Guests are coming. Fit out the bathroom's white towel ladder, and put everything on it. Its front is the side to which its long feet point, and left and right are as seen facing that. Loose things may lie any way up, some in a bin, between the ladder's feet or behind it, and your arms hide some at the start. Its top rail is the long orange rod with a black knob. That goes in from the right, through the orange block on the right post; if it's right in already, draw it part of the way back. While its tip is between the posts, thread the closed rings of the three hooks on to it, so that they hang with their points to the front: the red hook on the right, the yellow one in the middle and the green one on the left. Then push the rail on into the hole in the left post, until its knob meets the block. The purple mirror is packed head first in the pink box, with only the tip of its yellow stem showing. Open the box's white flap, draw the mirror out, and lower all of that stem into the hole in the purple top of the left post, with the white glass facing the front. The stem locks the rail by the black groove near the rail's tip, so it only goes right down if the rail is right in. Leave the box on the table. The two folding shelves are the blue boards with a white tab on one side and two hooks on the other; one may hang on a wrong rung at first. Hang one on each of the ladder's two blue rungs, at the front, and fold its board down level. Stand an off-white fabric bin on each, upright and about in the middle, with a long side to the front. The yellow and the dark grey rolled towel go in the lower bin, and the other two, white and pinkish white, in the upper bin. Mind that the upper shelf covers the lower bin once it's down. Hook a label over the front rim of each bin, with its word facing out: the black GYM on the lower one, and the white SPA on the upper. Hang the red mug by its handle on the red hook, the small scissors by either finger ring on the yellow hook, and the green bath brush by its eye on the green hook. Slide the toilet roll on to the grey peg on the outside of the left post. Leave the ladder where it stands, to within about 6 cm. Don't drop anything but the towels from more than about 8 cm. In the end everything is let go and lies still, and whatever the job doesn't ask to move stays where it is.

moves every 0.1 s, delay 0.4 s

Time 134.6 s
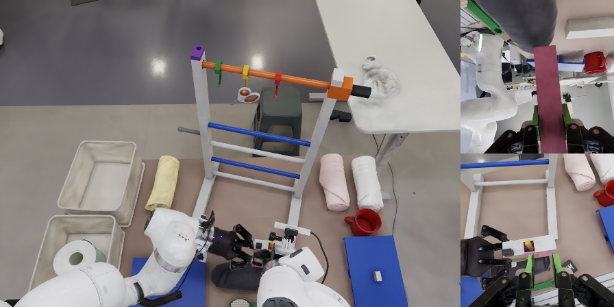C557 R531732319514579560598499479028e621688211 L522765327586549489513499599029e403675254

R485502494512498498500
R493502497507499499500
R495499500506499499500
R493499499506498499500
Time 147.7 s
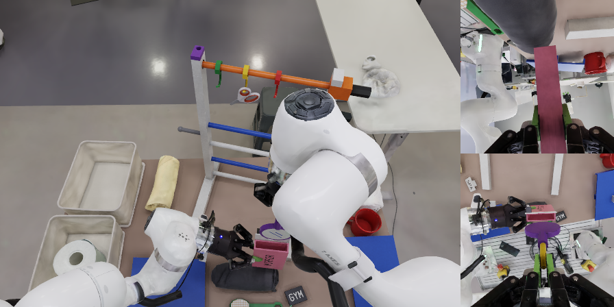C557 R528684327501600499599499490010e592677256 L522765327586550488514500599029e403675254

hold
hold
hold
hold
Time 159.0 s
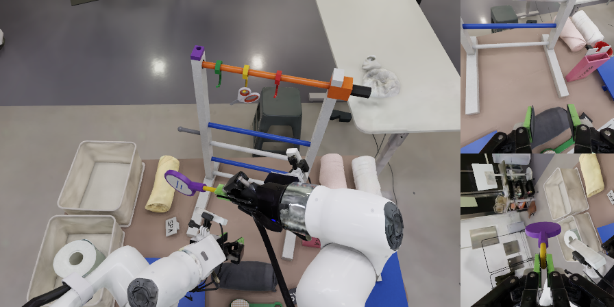C557 R493670333425550543543587476010e616682224 L501734330550565558586472458046e383679219

L487476501516505508500
L487476501516505509500
L487475500516505509500
L488475500516505509500
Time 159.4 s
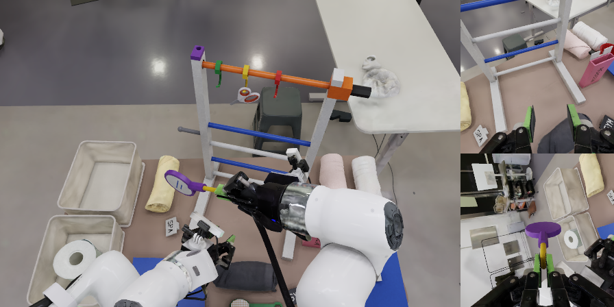C557 R493670333425550543543587476010e616682224 L495724329548556568584494445046e379684210

L487474501516505509500
L487475501516505509500
L488475500516504509500
L488474499516504509500
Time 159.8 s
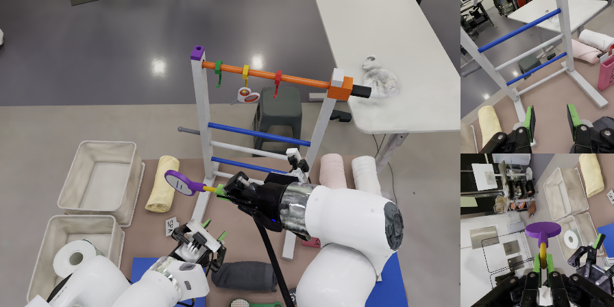C557 R493670333425550543543587476010e616682224 L490715329547546575579517441046e378687203

L488473500516504509500
L488474499516504509500
L487474499516504509500
L487474499517503509500
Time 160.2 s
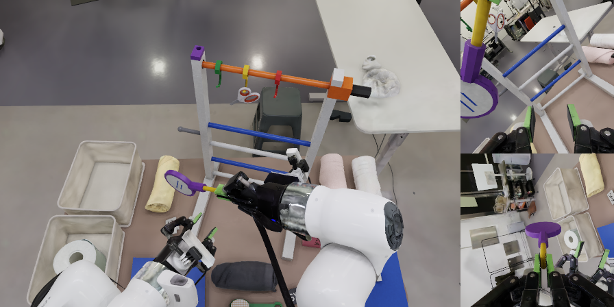C557 R493670333425550543543587476010e616682224 L485703329547533582569545443046e377692196

L489476499515503508500
L491480499512502507500
L493483499509502506500
L495489499505502503500
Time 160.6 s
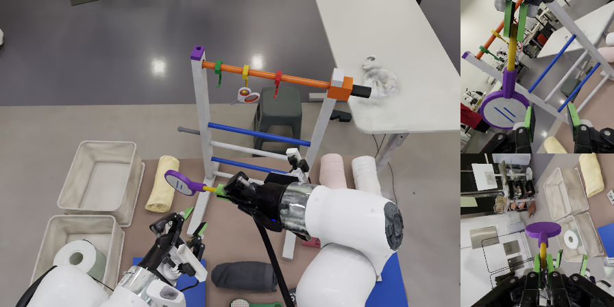C557 R493670333425550543543587476010e616682224 L480693328547521586559564452046e377696192

L497492500505501502500
L497492500505501503500
L496490500505501503500
L497491499505501502500
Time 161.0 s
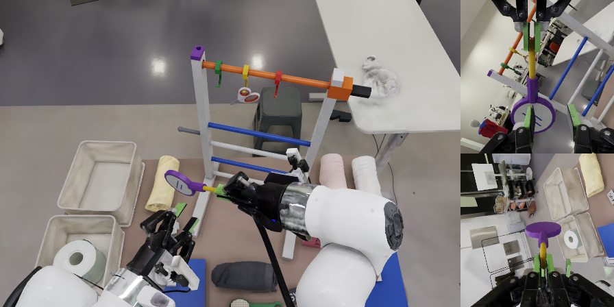C557 R493670333425550543543587476010e616682224 L476684328549510587549579463046e379699188

L497492499504501502500
L496492500504501502500
L497492499504501503500
L498494499503501502500
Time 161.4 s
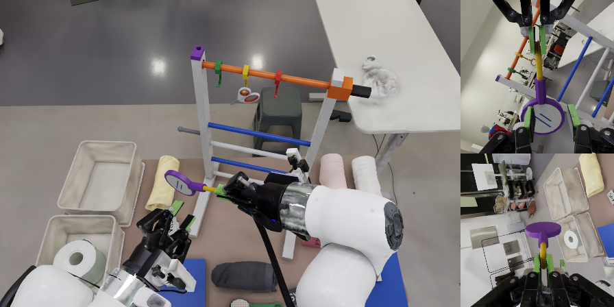C557 R493670333425550543543587476010e616682224 L475681328549507587545583468046e380699188

L499497500
L499498500
L499498501
hold
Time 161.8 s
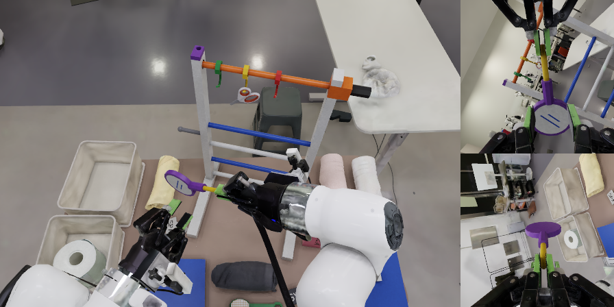C557 R493670333425550543543587476010e616682224 L474679327551503586541587473046e380699187

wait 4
L507501512500499498500
L512501522500498497500
L512501520
L510499514
L508499509500500499500
